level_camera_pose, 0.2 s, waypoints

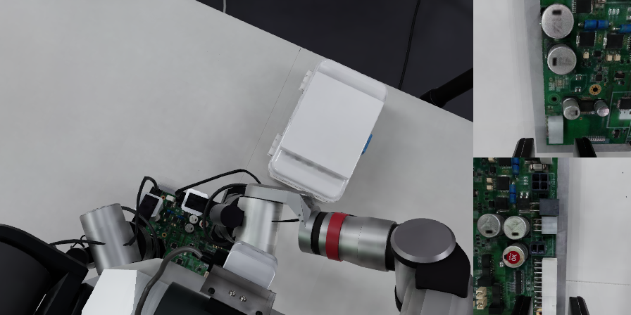R -15 1121 57, -22 97 8, 35 0 94, 26. L -192 1119 -3, 0 100 0, 93 0 -36, 27. Camera 1166, 0 99 16, 100 0 0
R496780264478597508535500594026 L452780249500600500593500464027

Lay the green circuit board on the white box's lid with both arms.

R496781264478597508536500593026 L452781249500600501593500464027
